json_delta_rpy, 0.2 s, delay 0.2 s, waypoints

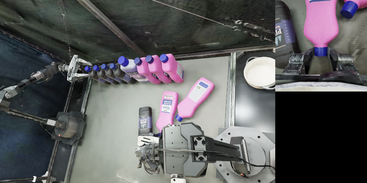R 28 -144 19, 36 11 -93, -7 -99 -15, 30. L 313 260 182, 0 -94 -33, -100 0 1, 53. Camera 0 -500 823, 24 54 -81, 16 -84 -51

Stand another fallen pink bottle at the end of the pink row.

{"right": {"position": {"x": 2.8, "y": 0.7, "z": 24.3}, "rotation": {"roll": 0.6, "pitch": 6.6, "yaw": 0.0}, "grip": 0.00}, "left": {"position": {"x": 1.1, "y": -5.3, "z": 8.2}, "rotation": {"roll": 0.2, "pitch": -0.1, "yaw": -0.1}, "grip": 1.00}}
